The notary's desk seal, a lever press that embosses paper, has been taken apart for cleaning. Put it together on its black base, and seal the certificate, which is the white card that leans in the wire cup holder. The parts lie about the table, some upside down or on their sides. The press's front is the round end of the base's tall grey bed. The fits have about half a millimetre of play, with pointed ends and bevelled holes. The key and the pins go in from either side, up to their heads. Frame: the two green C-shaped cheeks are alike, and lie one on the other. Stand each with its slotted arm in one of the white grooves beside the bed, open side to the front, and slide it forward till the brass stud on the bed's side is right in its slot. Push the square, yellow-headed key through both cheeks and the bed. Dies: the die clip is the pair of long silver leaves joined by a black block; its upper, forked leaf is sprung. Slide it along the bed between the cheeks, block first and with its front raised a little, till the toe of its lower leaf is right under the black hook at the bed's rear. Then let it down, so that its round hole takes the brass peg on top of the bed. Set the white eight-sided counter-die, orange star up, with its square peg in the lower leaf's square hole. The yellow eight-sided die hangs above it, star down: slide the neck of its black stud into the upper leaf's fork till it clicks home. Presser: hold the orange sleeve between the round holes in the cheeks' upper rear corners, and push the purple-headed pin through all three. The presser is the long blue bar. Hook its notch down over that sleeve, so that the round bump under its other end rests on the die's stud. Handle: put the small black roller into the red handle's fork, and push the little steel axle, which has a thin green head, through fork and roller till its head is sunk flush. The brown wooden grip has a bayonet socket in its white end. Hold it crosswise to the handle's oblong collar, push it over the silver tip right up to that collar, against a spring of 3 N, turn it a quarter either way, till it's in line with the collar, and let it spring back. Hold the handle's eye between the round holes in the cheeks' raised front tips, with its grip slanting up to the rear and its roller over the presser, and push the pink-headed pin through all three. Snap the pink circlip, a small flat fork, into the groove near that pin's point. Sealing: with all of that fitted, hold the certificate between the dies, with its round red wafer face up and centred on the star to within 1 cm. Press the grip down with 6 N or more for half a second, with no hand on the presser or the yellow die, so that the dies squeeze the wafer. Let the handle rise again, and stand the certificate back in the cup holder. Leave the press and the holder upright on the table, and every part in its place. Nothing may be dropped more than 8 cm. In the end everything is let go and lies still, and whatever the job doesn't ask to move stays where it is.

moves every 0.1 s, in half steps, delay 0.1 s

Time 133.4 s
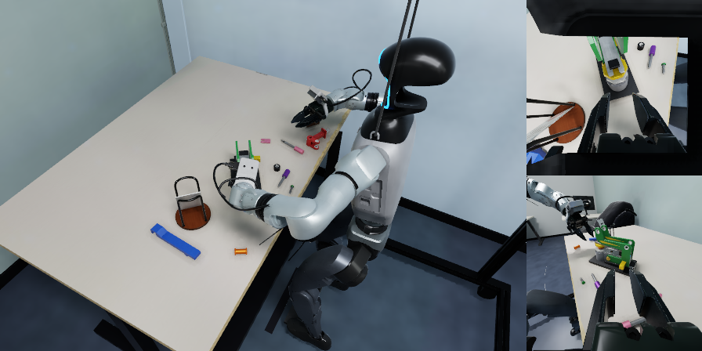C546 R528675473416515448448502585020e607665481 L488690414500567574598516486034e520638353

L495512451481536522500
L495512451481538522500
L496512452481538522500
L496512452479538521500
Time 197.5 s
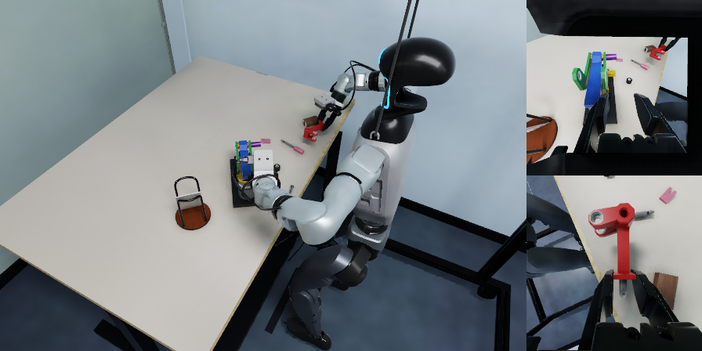C546 R552697496453580463440501580024e607647487 L502682425493544590600499508039e524637350

R464462478484498519490 L535542530493500501500
R458456476483498521490 L533546538494498504500
R448446473479498525490 L545558550493498501500
R465462481485500517490 L531542528492500503500
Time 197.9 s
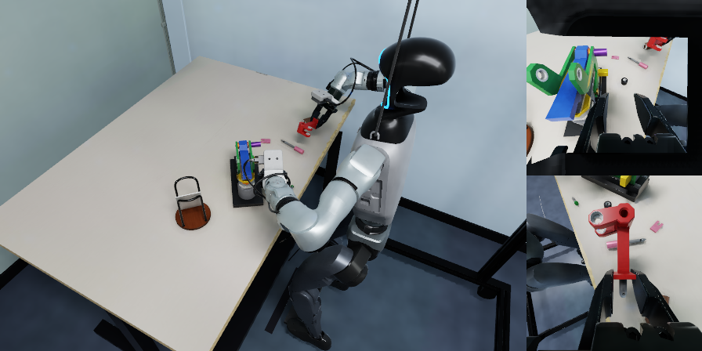C546 R546691493445570455438501579024e606648488 L508689432492545589600499510039e522646352

R462460477482500518490 L525542532493500501500
R458454476481500522490 L522546542495500502500
R450446470478498527490 L526550552495500502500
R448442469477498529490 L512548545492498503500
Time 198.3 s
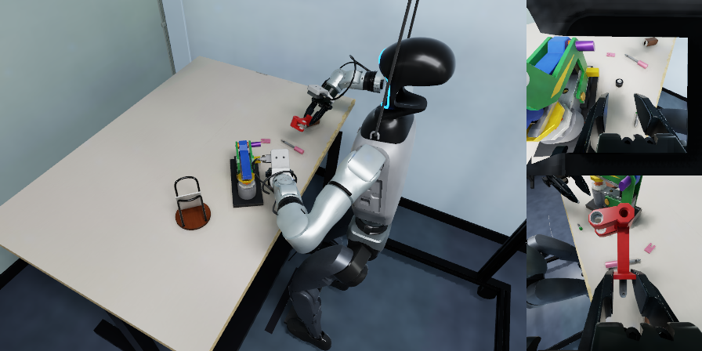C546 R539685489437559449438502578024e604651488 L512696440491546588599499511039e520656357

R445438467475496530490 L501540545492498503500
R452444471479498525490 L498532537495500502500
R455448474480498524490 L499528526
R458450476481498522490 L502522519
